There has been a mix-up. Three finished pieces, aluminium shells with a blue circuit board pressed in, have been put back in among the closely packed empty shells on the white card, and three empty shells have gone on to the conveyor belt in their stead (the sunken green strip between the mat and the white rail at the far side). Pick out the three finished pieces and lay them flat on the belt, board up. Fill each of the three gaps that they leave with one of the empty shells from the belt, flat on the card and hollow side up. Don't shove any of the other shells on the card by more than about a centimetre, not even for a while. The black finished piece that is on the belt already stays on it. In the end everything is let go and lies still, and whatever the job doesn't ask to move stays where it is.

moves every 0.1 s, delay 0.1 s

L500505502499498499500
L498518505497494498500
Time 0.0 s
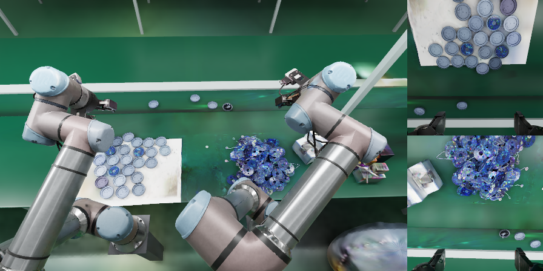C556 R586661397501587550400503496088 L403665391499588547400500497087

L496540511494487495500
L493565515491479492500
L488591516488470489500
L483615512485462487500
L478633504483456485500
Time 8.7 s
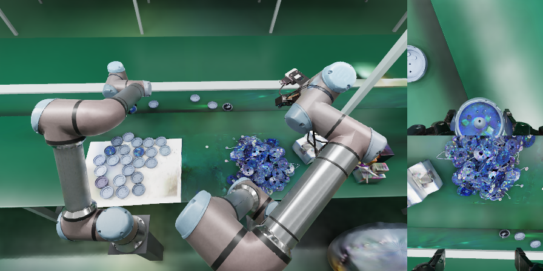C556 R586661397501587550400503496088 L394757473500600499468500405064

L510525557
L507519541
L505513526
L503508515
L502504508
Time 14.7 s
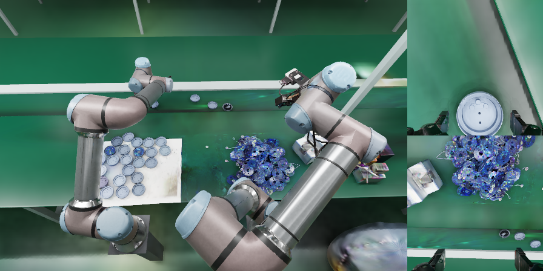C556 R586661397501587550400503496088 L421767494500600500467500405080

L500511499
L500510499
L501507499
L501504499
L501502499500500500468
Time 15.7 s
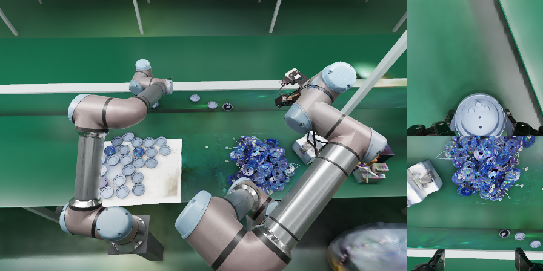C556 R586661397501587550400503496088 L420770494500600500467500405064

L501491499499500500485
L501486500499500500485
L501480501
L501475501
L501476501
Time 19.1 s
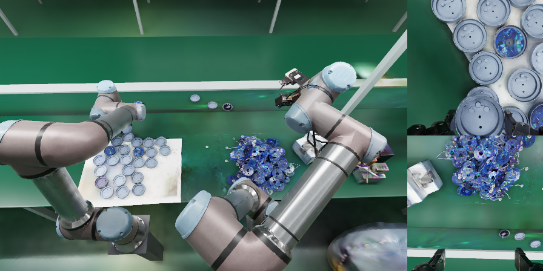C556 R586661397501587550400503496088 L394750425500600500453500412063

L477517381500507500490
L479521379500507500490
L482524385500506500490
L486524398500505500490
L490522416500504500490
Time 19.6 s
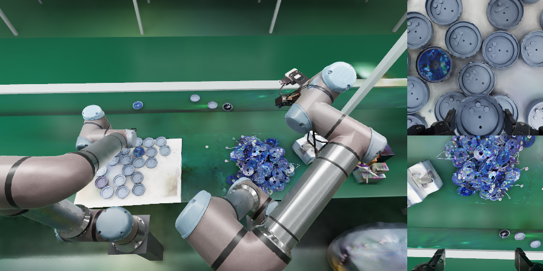C556 R586661397501587550400503496088 L388754391500600500447500415063

L493517438500503500490
L496512460
L497508476
L498504487
L499503493
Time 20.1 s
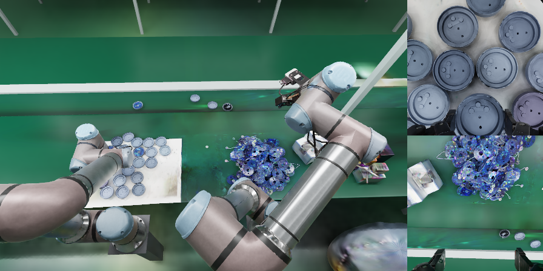C556 R586661397501587550400503496088 L386759374500600500445500417063

L499502496
L499501498
hold
hold
hold
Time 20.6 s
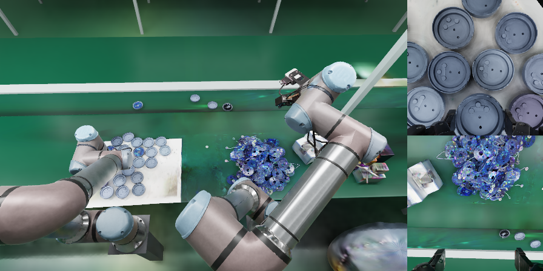C556 R586661397501587550400503496088 L386759373500600500445500417063

hold
L500505500
L500510500
L500511500
L500511500
L500510500
L500510500
L500509500
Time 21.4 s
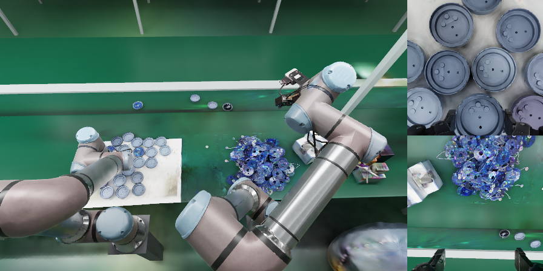C556 R586661397501587550400503496088 L386762373500600500445500417063

L500510500
L500511500
L500510500
L500509500
L500506500
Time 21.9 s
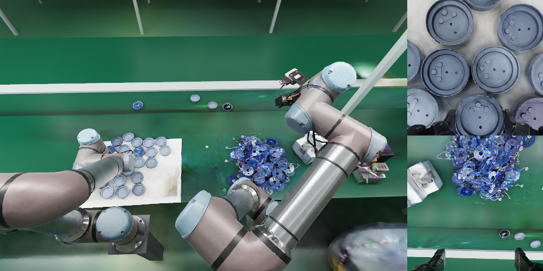C556 R586661397501587550400503496088 L386765373500600500445500417063

L500503500
L500501500500500500514
hold
L500494500
L500488500
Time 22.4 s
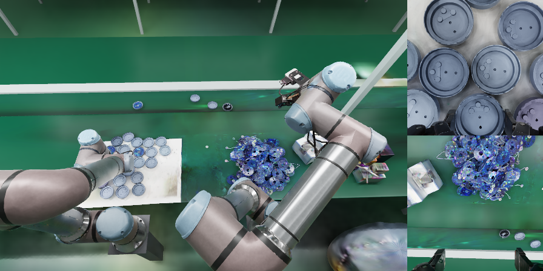C556 R586661397501587550400503496088 L386766373500600500445500417065

L500487500
L500483501
L500482501
L500485501
L500489501
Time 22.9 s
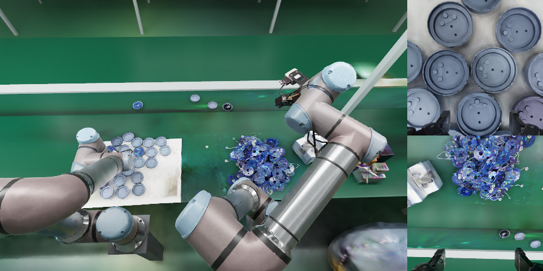C556 R586661397501587550400503496088 L386762372500600500445500417077

L500493501
L500496501
L500498501
hold
hold
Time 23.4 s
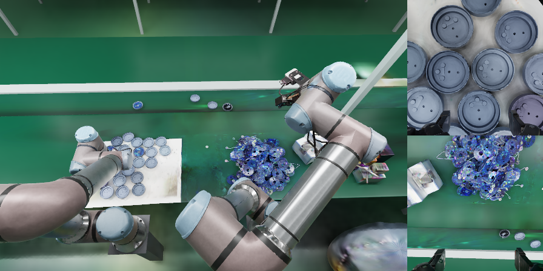C556 R586661397501587550400503496088 L386760372500600500445500417077

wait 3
L500500501500501500500
L500500503500504500500
L499499506500508500500
L497499510500513500500
L496498515500518500500
L494497519500523500500
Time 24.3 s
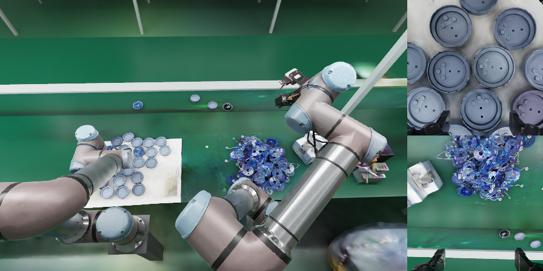C556 R586661397501587550400503496088 L386760374500600500440500420077

L492497523500528500500
L491497526500532500500
L490497529500535500500
L489498531500538500500
L488499532500540500500
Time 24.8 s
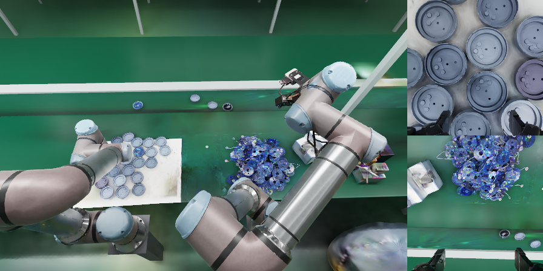C556 R586661397501587550400503496088 L383759381500600500419500441077

L487499533500541500500
L486500533500542500500
L486501533500542500500
L486502532500541500500
L486502531500540500500
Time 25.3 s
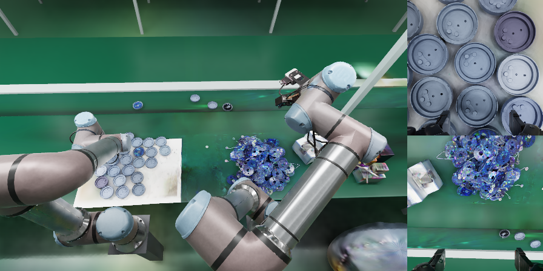C556 R586661397501587550400503496088 L379759391500600500402500480077

L486503529500537500500
L487503527500534500500
L488503524500531500500
L489503520500526500500
L491503516500521500500
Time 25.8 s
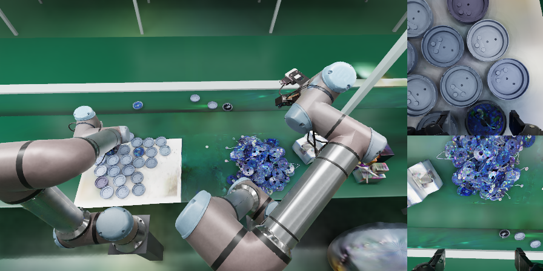C556 R586661397501587550400503496088 L376759399500600500402500518077

L494502511500515500500
L496501507500510500500
L498501504500506501500
L499500502
hold
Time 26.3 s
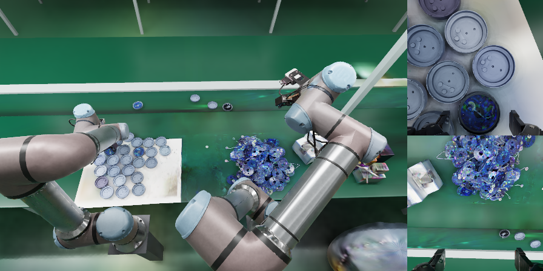C556 R586661397501587550400503496088 L374760403500600500405500533077

hold
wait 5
L500506500
L501511500
L501513500
L501514499
